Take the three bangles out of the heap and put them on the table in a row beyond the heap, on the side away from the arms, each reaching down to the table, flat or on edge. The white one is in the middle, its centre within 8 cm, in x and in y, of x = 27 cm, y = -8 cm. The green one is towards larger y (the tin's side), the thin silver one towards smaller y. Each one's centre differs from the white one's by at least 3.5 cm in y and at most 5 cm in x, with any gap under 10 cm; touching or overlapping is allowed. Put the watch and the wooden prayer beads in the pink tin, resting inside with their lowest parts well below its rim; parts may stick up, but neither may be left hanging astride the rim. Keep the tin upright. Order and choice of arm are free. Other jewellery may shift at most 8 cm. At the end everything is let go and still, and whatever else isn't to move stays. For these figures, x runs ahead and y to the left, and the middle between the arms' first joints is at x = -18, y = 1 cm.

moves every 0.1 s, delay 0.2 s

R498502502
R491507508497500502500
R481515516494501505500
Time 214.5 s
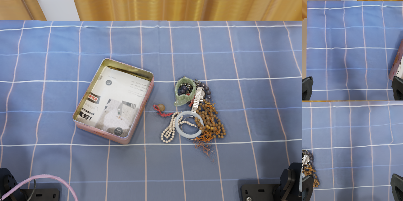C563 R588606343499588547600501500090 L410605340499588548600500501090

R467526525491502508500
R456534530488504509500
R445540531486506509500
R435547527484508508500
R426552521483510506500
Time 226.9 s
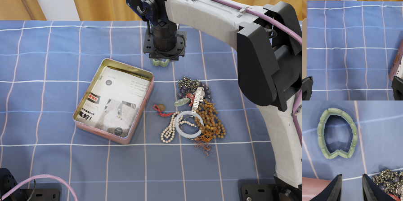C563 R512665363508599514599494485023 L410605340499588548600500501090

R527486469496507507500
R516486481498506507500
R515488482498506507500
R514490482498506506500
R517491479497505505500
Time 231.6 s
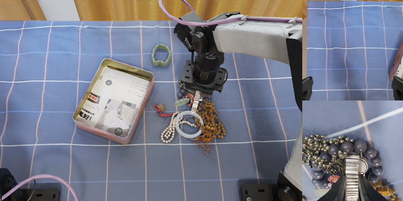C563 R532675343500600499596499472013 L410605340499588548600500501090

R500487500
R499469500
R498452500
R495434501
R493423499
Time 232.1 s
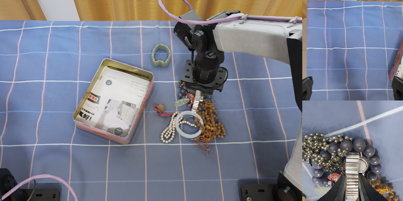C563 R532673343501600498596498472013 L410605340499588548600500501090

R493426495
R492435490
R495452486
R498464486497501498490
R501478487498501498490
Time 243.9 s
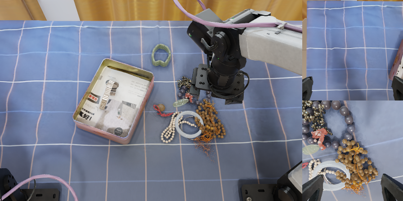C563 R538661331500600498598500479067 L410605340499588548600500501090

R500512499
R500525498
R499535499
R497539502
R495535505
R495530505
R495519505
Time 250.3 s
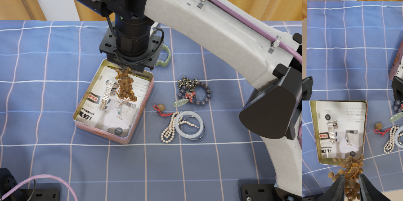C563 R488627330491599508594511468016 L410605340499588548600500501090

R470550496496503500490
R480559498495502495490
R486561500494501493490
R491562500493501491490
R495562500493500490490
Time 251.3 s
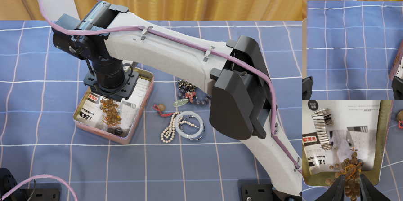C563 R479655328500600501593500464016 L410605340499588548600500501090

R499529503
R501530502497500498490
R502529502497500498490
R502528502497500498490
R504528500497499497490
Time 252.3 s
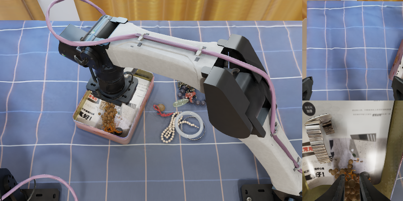C563 R478663331498600502593503464016 L410605340499588548600500501090

R504521497497499497524
R504520497497499497524
R505520497497499497519
R505519497497499497500
R504517497497499497500
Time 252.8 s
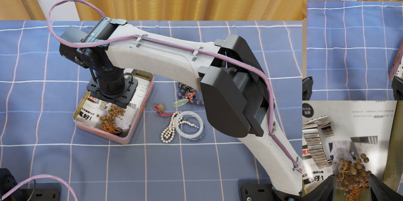C563 R478665331498600502593502464038 L410605340499588548600500501090

R503513498497500498500
R501506499
hold
hold
hold
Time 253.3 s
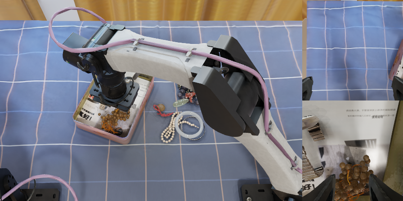C563 R479670330501600499593499464038 L410605340499588548600500501090

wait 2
R500484500
R501469500
R509459497501505500500
R519458493500510500500
R535468487500516499500
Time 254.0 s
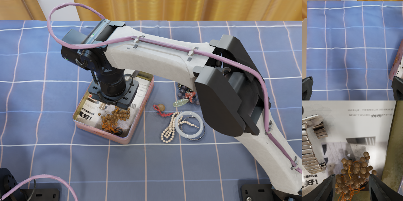C563 R479667331500600499593499464038 L410605340499588548600500501090

R543474485501520500500
R544482486502522501491
R538487489503523503491
R535492492504523504495
R535493492505524504500
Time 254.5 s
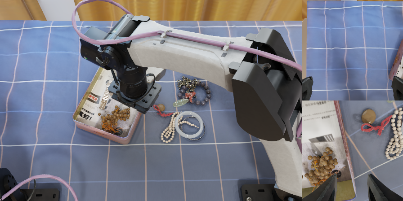C563 R496660324505600496584493446030 L410605340499588548600500501090

R534493492505524505500
R534492492505524505500
R534493492505523505500
R532494492505522504500
R522494495504517503500
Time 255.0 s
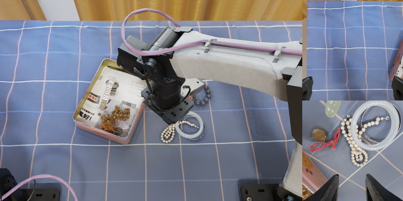C563 R511661319505600496568494427030 L410605340499588548600500501090

R518495497504515503500
R516496498504513503500
R519496496503513502500
R516494497503511502500
R511494498503509502500
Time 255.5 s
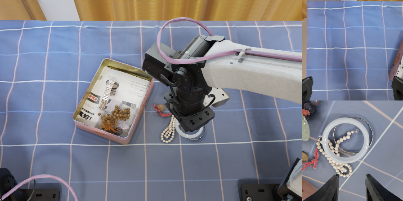C563 R522662315503600497553496416030 L410605340499588548600500501090

R510495498503509502500
R509496498503509501500
R510496499503509501500
R510495499503510501500
R510495499503510501500
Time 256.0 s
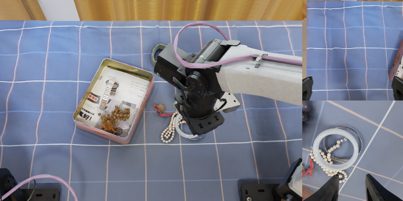C563 R526662314502600497545497411030 L410605340499588548600500501090

R508495500503508501500
R505495501502506501500
R503496501502504501500
R502496501502503501500
R502496500502502501500
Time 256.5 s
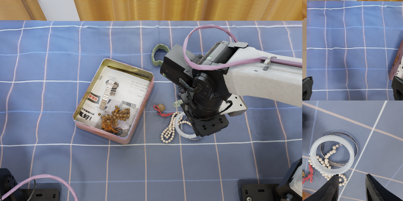C563 R529662313502600498538497408030 L410605340499588548600500501090

R502496500502502501500
R502496500
R501497501
R501499501
hold
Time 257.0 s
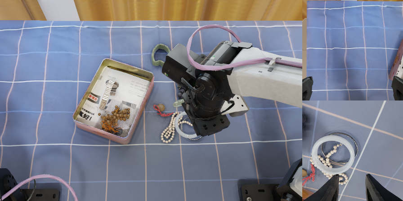C563 R529661313500600499536499407030 L410605340499588548600500501090

hold
R500513500500498499500
R499526499
R498537499500497499500
R495542501501496500500
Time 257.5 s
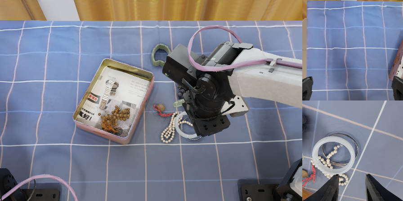C563 R529662313501600499536499407030 L410605340499588548600500501090

R493535503501496501500
R491528505502497502500
R490518505502497503500
R492513503502497502500
R494508501501497501500
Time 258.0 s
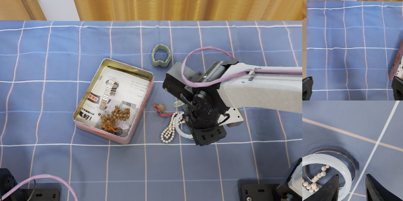C563 R530675312502600499536498407030 L410605340499588548600500501090

R496506500500497500500
R497505499499497499500
R498505498499497499500
R498505498499497499500
R498503499499497499500
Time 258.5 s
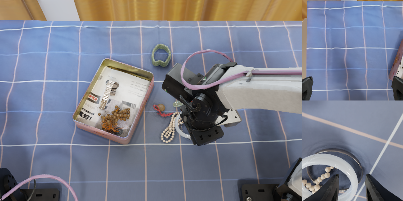C563 R529676313500600501536500407030 L410605340499588548600500501090

R498501499499498500469
R499500500500499500469
R498499500500499500489
R498499501500500501491
R499499501500500501492
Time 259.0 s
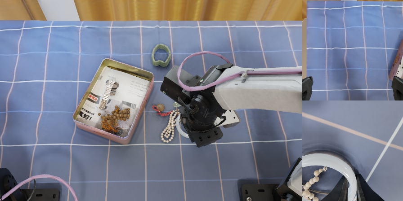C563 R529678313501600499538499408009 L410605340499588548600500501090

R499499501500500501492
R499492501
R499485501
R499473501
R499463500
R501464499
R503471497
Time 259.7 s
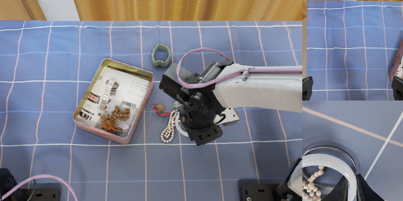C563 R528674313501600500539499408009 L410605340499588548600500501090

R506484495
R506491495
R504493496
R502493498
R501493499
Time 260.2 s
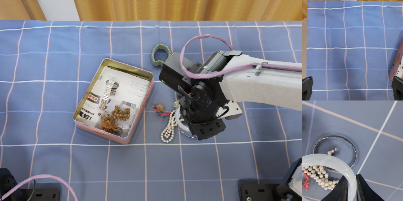C563 R528667313501600500539499408009 L410605340499588548600500501090

R500494500
R499496500
hold
hold
hold
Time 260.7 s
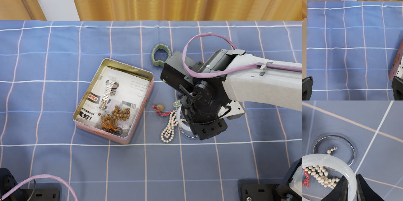C563 R529665313501600500539499408009 L410605340499588548600500501090

R501500513500498500492
R502500526500494500492
R504501539500491500492
R506505543499489498492
R506507542499487498492
R506507541499485498492
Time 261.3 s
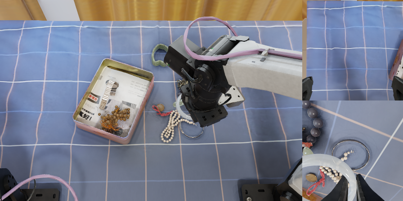C563 R529664322499600501542501409009 L410605340499588548600500501090

R506506541499485498492
R506506542498485498492
R506507542498485498492
R507508541498485498492
R508508539498485498492
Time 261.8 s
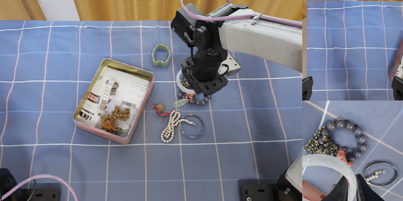C563 R530663341499600501553502415009 L410605340499588548600500501090

R507509539498486498492
R507509540497486498492
R507510541497486498492
R507516536497487497492
R507520529497488497492
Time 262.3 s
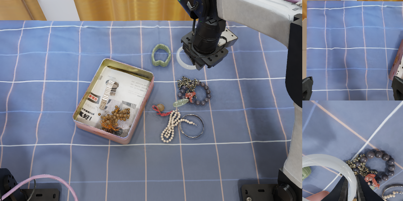C563 R532663359499600502564502424009 L410605340499588548600500501090

R506522519496489497492
R505525512497492498492
R504526507498494498492
R503526504498496499492
R502526505499497499492
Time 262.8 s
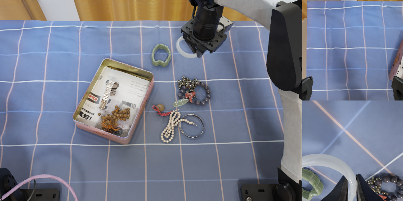C563 R533667370500600500573500432009 L410605340499588548600500501090

R502526504
R503526503
R503526501
R504527499
R503527499
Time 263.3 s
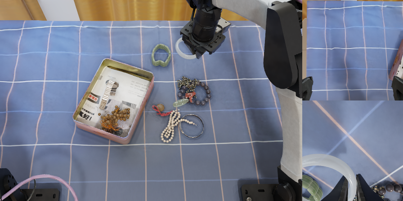C563 R533670371499600501575501434009 L410605340499588548600500501090

R503524499
R503521500
R503518499
R504518499
R504518498498499498516
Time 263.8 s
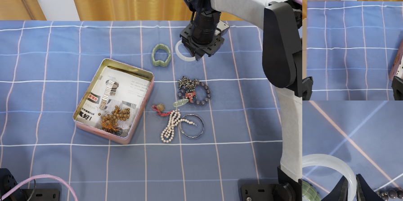C563 R533673371499600501575501434009 L410605340499588548600500501090

R504518498498499498516
R504516498498500498512
R503510499
R502504501
hold
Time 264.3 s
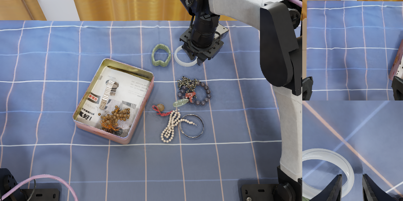C563 R534677371500600499575499434023 L410605340499588548600500501090

hold
hold
hold
hold
R500485499
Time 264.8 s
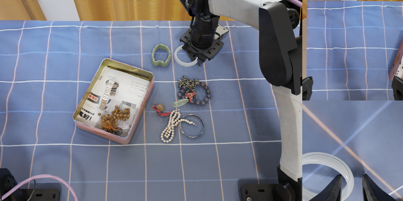C563 R534677371501600499575499434023 L410605340499588548600500501090

R500469499
R499457491
R498448485
R499454470
R498461460
R496475451
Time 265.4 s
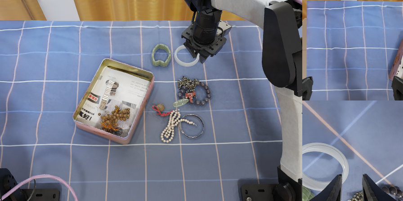C563 R535670369502600498575497434023 L410605340499588548600500501090

R495484451
R494488456
R493487459504502503500
R492486461504502504500
R492486461505502504500
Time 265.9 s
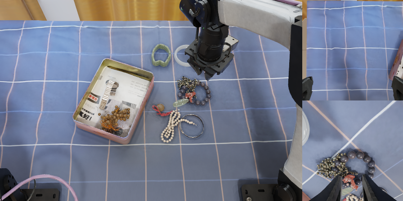C563 R536665349504600495576494435023 L410605340499588548600500501090

R492488460504502504500
R492489459504502503500
R492490461503502503500
R493491466503503503500
R495491472503503503500
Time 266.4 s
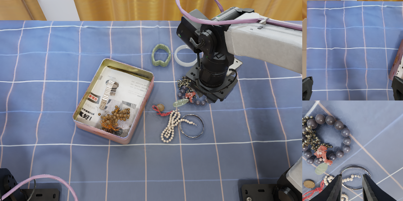C563 R535663332504600497577495436023 L410605340499588548600500501090

R496492483502503503500
R495492486502503503500
R496493486502502503500
R496494484502501503500
R496493485502501503500
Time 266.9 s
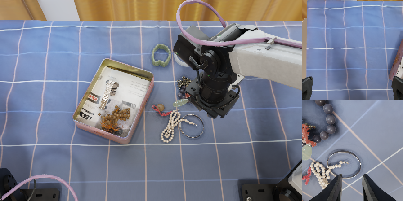C563 R534662323503600498576496435023 L410605340499588548600500501090

R496493488502502503500
R496493489501502503500
R496493491501501503500
R496494491501501503500
R497494489
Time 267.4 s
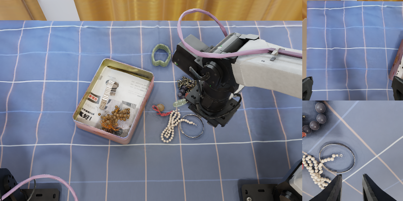C563 R534662318503600498575497434023 L410605340499588548600500501090

R497494490
R497493493
R497494495
R497494496
R497494496
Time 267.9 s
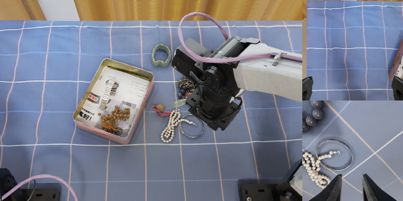C563 R534662316503600499575497434023 L410605340499588548600500501090

R497494496
R497495496
R498498496
R500500497
R501500498
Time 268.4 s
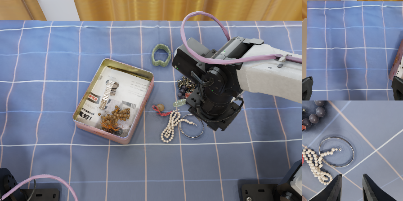C563 R533661316500600500575500434023 L410605340499588548600500501090

hold
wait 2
R500513500
R499525499
R499524500
R495525504
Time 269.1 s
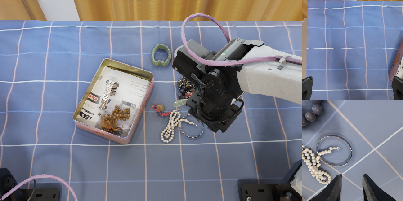C563 R534662315501600499575499434023 L410605340499588548600500501090

R493524506
R494525505
R494522505
R493519506
R494516505
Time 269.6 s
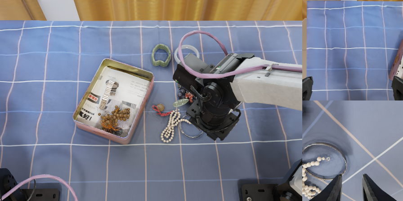C563 R535671313502600498575497434023 L410605340499588548600500501090

R495515504
R496514503
R496512503
R497512503
R497513503
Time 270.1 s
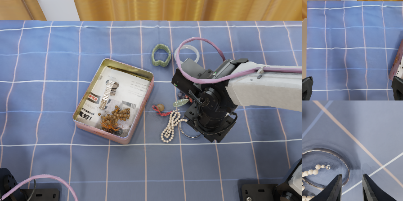C563 R534675314501600499575499434023 L410605340499588548600500501090

R497512502
R498509502
R498506502
R498505502
R498505501
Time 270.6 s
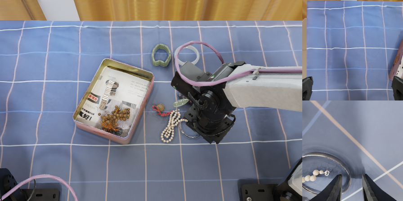C563 R534678314500600499575499434023 L410605340499588548600500501090

R499505501
R499504501
R499503501
hold
hold
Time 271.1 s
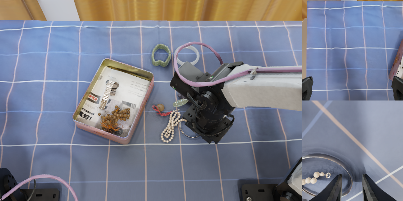C563 R533679315500600499575499434023 L410605340499588548600500501090

R499500500
R500499500
R500499500500500499476
R500499500500500499476
R500499500500500499492
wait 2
